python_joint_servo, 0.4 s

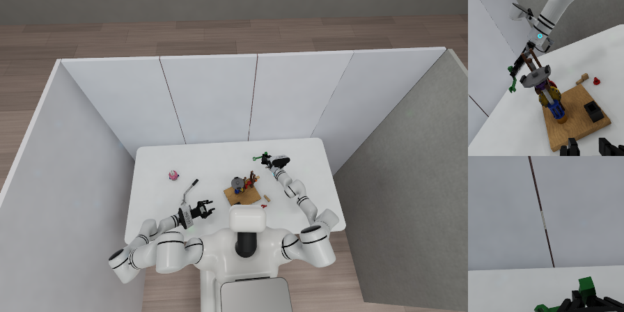R joints 25 106 -116 -63 14 10 37, 553 -177 111, 83 27 -49, 21 -96 -17, 10. L joints 2 -82 -46 -77 -154 41 -19, 268 135 108, 46 -78 -43, -85 -26 -46, 32. Camera -120 43 1356, 48 -3 -88, -4 -100 1
right.servo_j([0.436, 1.854, -2.022, -1.091, 0.251, 0.174, 0.648])
right.gripper.move(0.010)
left.servo_j([0.041, -1.438, -0.801, -1.347, -2.685, 0.711, -0.337])
left.gripper.move(0.032)

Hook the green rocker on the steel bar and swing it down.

right.servo_j([0.235, 1.887, -1.989, -1.278, 0.029, 0.043, 0.485])
right.gripper.move(0.000)
